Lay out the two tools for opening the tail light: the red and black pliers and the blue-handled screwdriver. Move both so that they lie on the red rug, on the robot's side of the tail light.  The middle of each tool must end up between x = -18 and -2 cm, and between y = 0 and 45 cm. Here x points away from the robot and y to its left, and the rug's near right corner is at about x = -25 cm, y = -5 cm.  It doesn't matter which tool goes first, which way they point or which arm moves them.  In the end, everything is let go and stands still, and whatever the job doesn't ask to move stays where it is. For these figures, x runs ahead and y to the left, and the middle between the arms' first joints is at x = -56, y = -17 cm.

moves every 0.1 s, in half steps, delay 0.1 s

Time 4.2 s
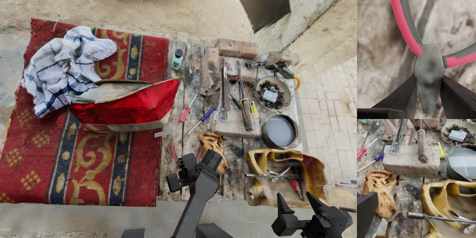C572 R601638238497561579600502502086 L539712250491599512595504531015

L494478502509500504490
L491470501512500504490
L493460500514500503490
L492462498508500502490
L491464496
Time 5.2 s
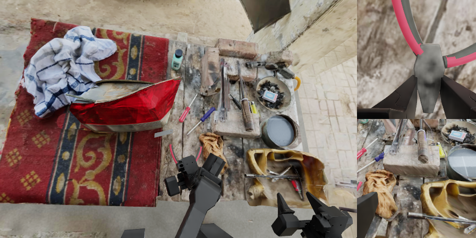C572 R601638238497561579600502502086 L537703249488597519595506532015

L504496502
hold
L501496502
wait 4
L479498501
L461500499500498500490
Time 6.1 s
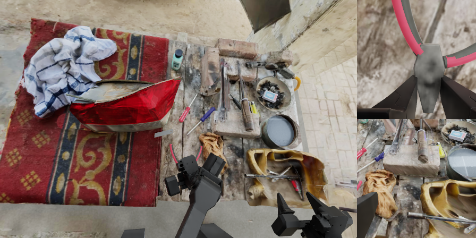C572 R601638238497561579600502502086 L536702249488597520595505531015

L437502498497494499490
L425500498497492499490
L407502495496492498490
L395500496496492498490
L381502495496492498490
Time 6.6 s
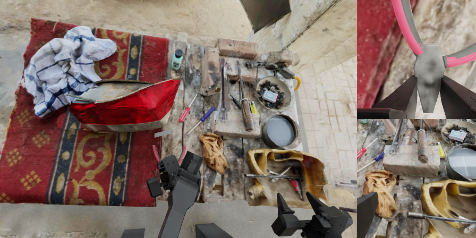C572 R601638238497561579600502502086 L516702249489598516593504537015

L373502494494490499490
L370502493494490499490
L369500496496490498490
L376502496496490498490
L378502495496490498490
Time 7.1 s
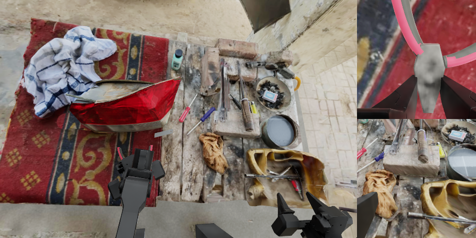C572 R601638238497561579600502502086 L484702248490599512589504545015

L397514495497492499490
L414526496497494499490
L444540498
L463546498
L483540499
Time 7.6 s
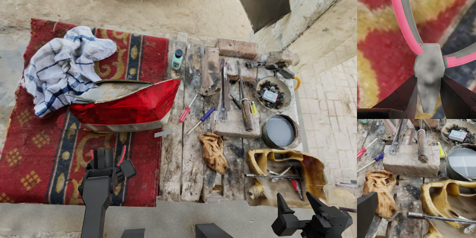C572 R601638238497561579600502502086 L465708247490599510587504550015

L492530498
L497516499
L499508498
L501506497497500499523
L501504497497502499523
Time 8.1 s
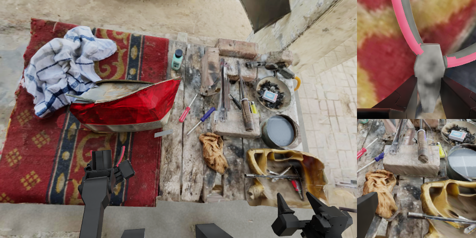C572 R601638238497561579600502502086 L464712247491599511587503549016

L501504497498502501521
L502504499
hold
hold
hold
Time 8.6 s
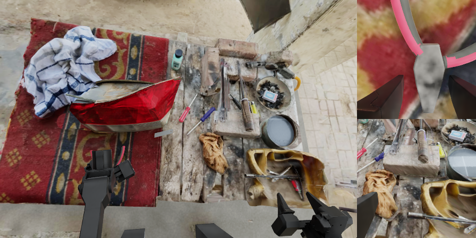C572 R601638238497561579600502502086 L464712247491599510587503549037

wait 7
L500480500
L502458499
L516436511503502498500
L531424518504504500500
L565440542516524499500
L590462556525542498500
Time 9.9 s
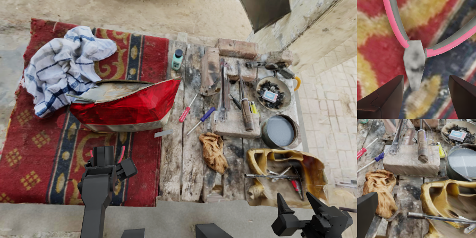C572 R601638238497561579600502502086 L470699251491599513590502544037

L608484564531552499489
L613490565531552499489
L613494565531552499500
L614494567531554499500
L615494569532554498500
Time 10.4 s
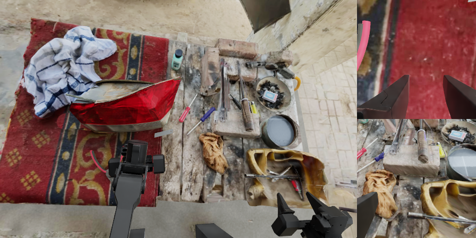C572 R601638238497561579600502502086 L495698265504593536600495503027

L612494568532554498500
L614494567532554498500
L614494567531554499500
L606492563529550498500
L602490559528546499500
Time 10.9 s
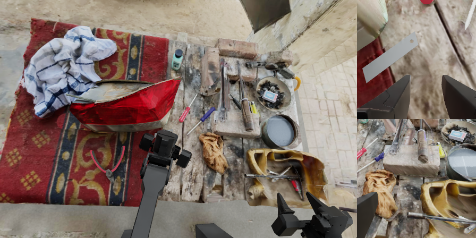C572 R601638238497561579600502502086 L526700283530580552588498452026

L585494548523540499500
L572492542521534499500
L553494530516524499500
L540492522512518500500
L519494511506510498500
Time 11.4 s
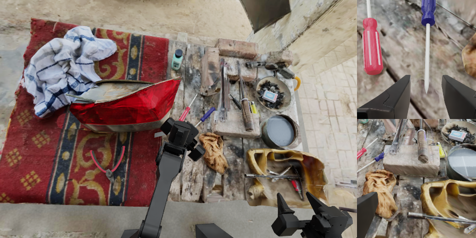C572 R601638238497561579600502502086 L542700292545572553572505431026

L508492505
L503496501
L501496502
L500494500
L498494501
L500496500
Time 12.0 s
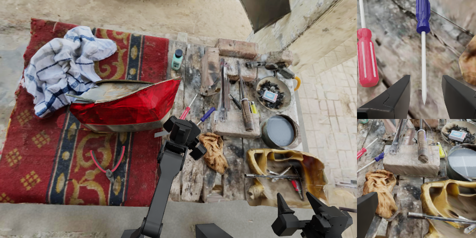C572 R601638238497561579600502502086 L543700293547571553571505430026

L501496502
hold
hold
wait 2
L502510503502500506500
L506524506502500511500
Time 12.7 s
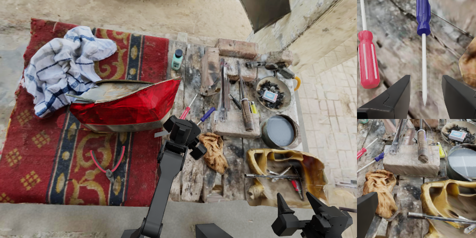C572 R601638238497561579600502502086 L543700293547571553571506430026

L508530509505500511500
L508536509504500510500
L509534511502500506500
L506530513
L504520510
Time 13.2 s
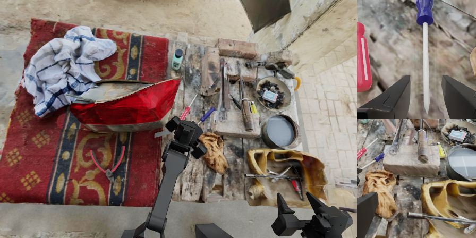C572 R601638238497561579600502502086 L545708295541573554570512430026

L503516505
L502508503500502500474
L499502503500500500474
L500498500502500499488
hold
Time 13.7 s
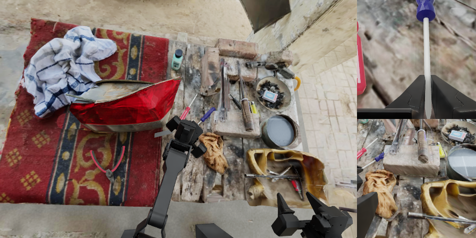C572 R601638238497561579600502502086 L545711296542573554570513430003

hold
hold
L499488503502500499497
L497476507504500495497
L495466508506502494497
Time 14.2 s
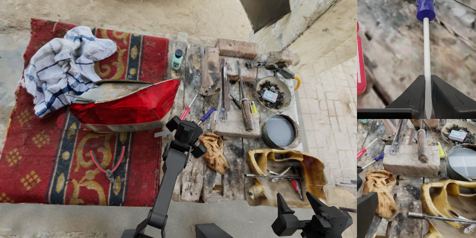C572 R601638238497561579600502502086 L545710296542572555570513430003

L493460507506502494497
L490464499
L483468496
L491482496
L497494499
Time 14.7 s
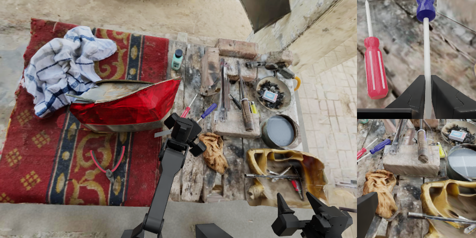C572 R601638238497561579600502502086 L543701297545569556570512430003

hold
hold
hold
hold
L482502487500494500497
L468502473499490498497
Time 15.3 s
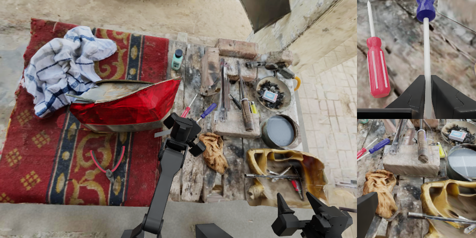C572 R601638238497561579600502502086 L542701296545570556570512430003

L448502455498486497497
L435500447498482497497
L420504430495478496497
L409504421495474496497
L399506413495472496497
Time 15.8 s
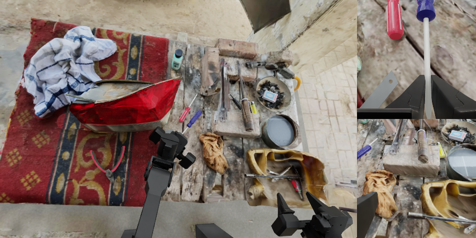C572 R601638238497561579600502502086 L525701281536570561581508443003

L394506409495472496497
L393506407494470494497
L392506405494470494497
L394504409495470496497
L397506409495472496497
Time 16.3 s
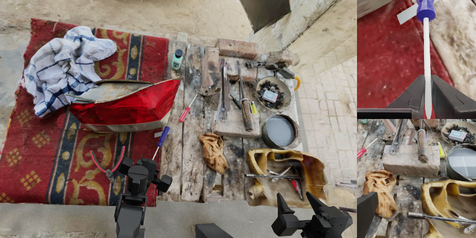C572 R601638238497561579600502502086 L501701260523572566593503463003

L409516421495474496497
L423524431497478495497
L448538452498488497497
L466546469
L483540485
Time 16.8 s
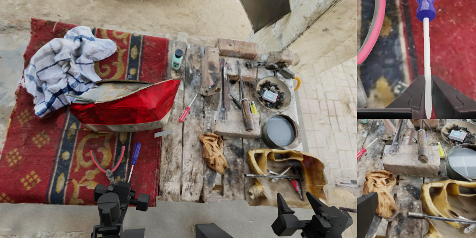C572 R601638238497561579600502502086 L482706243514573567598499480003

L493534493
L499516498
L500504500
hold
hold
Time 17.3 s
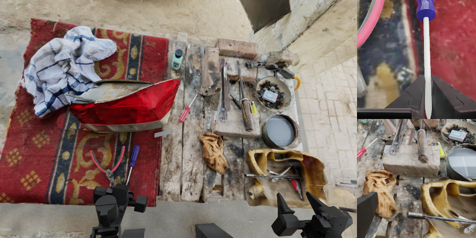C572 R601638238497561579600502502086 L480711242514573567598500480003

L501502497500500500531
L501502497500500500531
L499502498498500501525
hold
hold
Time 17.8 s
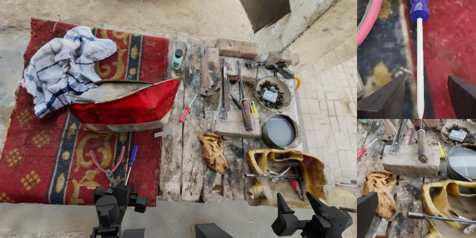C572 R601638238497561579600502502086 L481711242515573567598499479035

hold
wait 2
L500482500
L500464500
L501438502
L501422502
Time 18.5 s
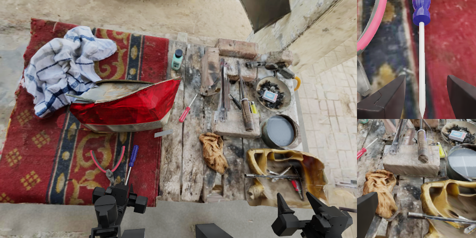C572 R601638238497561579600502502086 L480707241514574566598500480034

L501414502
L501416502
L499432503500502500500
L501448502
L500472500
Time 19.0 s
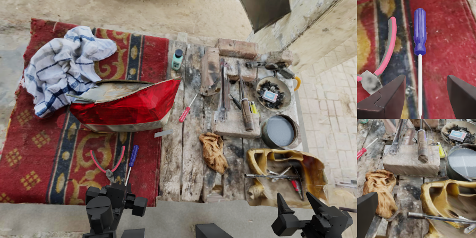C572 R601638238497561579600502502086 L480689242514574566598500480034

L500488500
hold
hold
hold
hold
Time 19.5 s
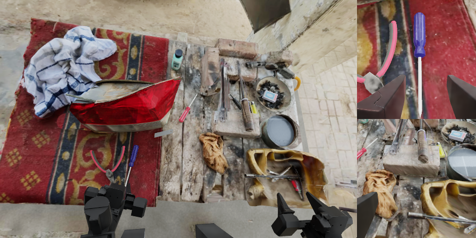C572 R601638238497561579600502502086 L480687242514574566598500479034

hold
hold
hold
hold
hold
